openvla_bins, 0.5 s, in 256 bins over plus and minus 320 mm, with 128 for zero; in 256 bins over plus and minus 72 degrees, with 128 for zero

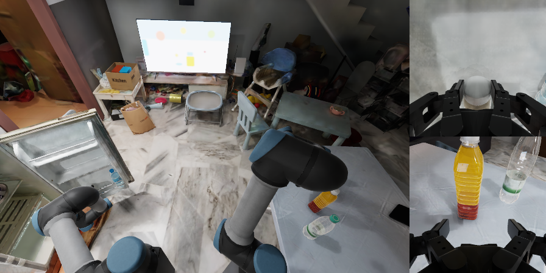R 518 239 920, 34 94 -9, -87 27 -40, 85. L -869 384 1324, -21 -33 92, 97 -17 16, 38. Camera 1678, 3 -69 -72

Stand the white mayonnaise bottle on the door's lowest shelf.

134 128 124 125 133 128 255 128 128 128 128 128 128 0
